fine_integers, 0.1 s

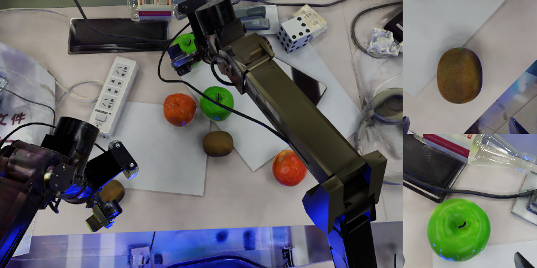R 582 -91 110, 61 23 -76, 34 -94 -1, 84. L 300 161 103, 0 0 -100, -89 -45 0, 81. Camera 189 -33 756, 28 -5 -96, -17 -98 0
58233,-9145,10952,-27874,-4858,-10339,8380,30012,16065,10337,26776,-16416,75,8083

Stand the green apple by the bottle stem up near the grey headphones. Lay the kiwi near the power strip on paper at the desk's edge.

59910,-8143,8311,-27889,-4835,-10342,8380,30357,15874,7119,26786,-16416,154,7598
